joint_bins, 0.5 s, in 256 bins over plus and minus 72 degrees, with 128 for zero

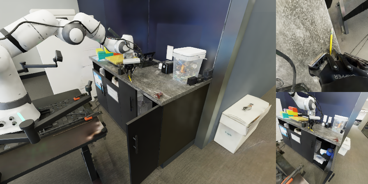R joints 11 64 7 -59 -8 123 -52, 745 208 18, 0 0 -100, -95 33 0, 22. Camera 204 -797 497, 46 74 -49, 84 -54 -2

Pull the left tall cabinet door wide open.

124 97 124 67 140 172 171 95
